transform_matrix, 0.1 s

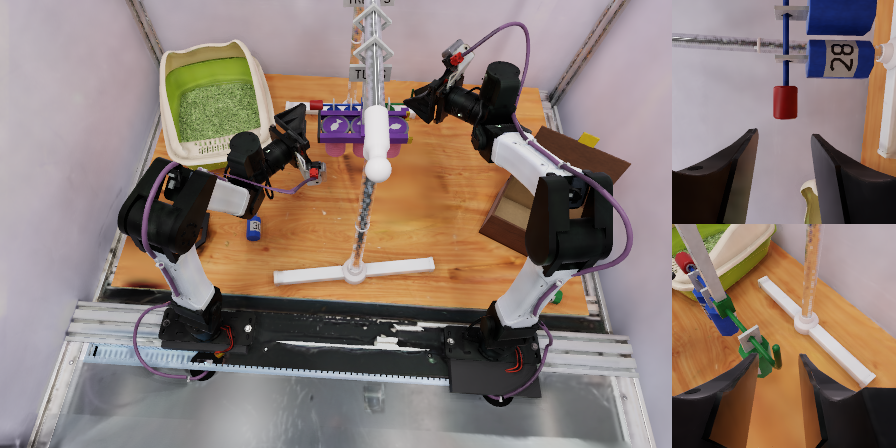R 481 -113 245, 59 80 -13, 80 -60 0, 31. L 435 131 208, 74 -67 3, 1 -4 -100, 44. Camera -193 27 921, 46 2 -89, 6 -100 1
right matrix: 0.077 0.802 0.592 0.481 0.106 -0.597 0.795 -0.113 0.991 0.002 -0.131 0.245; gripper: 0.031
left matrix: -0.670 0.012 0.742 0.435 -0.742 -0.036 -0.669 0.131 0.019 -0.999 0.033 0.208; gripper: 0.044

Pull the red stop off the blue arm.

right matrix: 0.056 0.797 0.601 0.487 0.097 -0.603 0.791 -0.109 0.994 0.014 -0.111 0.249; gripper: 0.030
